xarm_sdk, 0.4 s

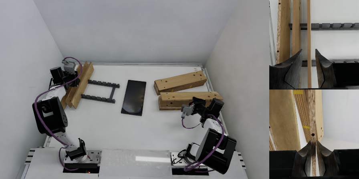R 333 -361 145, 83 40 -39, 42 1 91, 8. L 460 406 164, 85 -14 -50, -16 -99 0, 24. Camera -178 -6 972, 57 2 -82, 2 -100 -1
right.set_servo_cartesian([332.6, -360.6, 144.9, 113.3, -9.1, 111.8])
right.set_gripper_position(75)
left.set_servo_cartesian([460.4, 405.5, 164.1, -179.5, -59.8, -9.7])
left.set_gripper_position(222)

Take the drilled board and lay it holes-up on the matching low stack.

right.set_servo_cartesian([330.9, -358.5, 126.4, 113.3, -9.1, 111.9])
right.set_gripper_position(0)
left.set_servo_cartesian([460.4, 404.6, 121.7, -180.2, -59.9, -9.0])
left.set_gripper_position(209)
